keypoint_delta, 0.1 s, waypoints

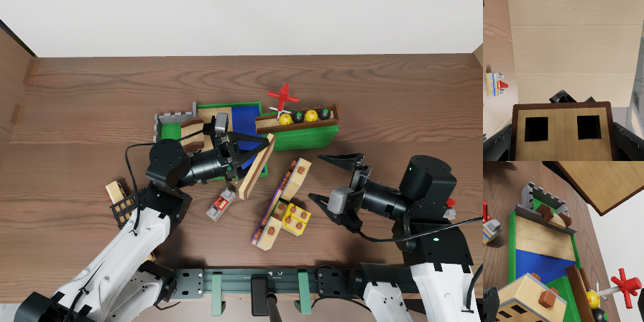R 153 542 160, -83 31 45, 13 -68 72, 89. L 33 502 208, 96 0 28, 0 -100 0, 63. Camera 806, -2 94 34, 100 2 0

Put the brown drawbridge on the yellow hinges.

R492489503498499501487473488 L500499500500515501499489502
